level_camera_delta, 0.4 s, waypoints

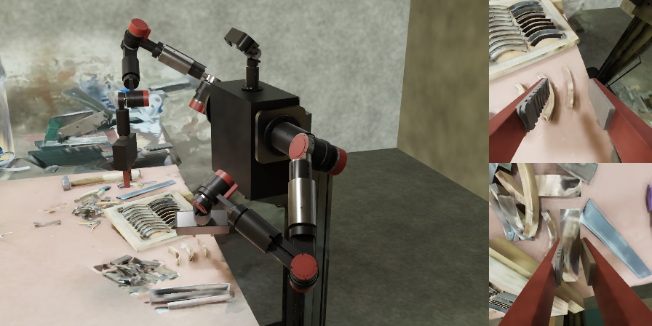R -400 740 1828, 0 100 1, 7 -1 100, 17. L -117 739 1450, -6 65 76, 100 -1 8, 43. Base. Head -9 49. Camera 814, 0 34 94, 100 0 0

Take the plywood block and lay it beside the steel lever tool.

R486468404498546508483 L500500500500500500499 B500500500 E500499
